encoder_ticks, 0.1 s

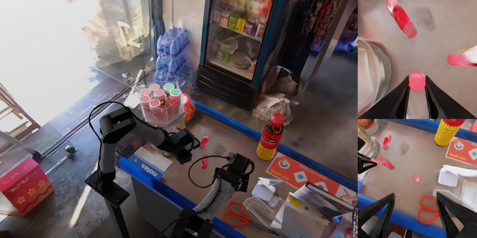R joints 4 66 48 -38 -10 -15, 296 -198 154, 54 22 -81, 37 -93 0, 85. L joints -32 103 52 -9 -8 -11, 351 59 23, 49 -14 -86, -32 -95 -2, 32. Camera -332 -415 1198, 54 41 -74, 61 -79 0
2095,2797,2595,1617,1932,1881,85,1684,3225,2638,1947,1961,1925,32

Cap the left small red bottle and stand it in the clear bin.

2095,2797,2595,1617,1932,1881,86,1674,3120,2737,1797,1971,1937,26
